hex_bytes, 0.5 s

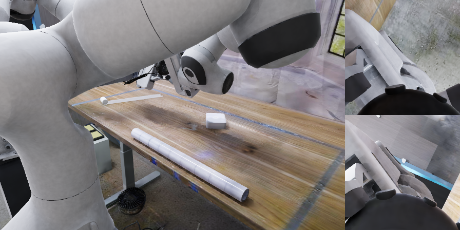R -29 194 909, -70 -1 71, 30 90 31, 75. L -34 190 916, 69 0 -72, 34 -88 32, 66. Camera 418, 0 39 92, 100 0 0

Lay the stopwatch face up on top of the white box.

7F680D7F181B7E580609080080080080080080040B
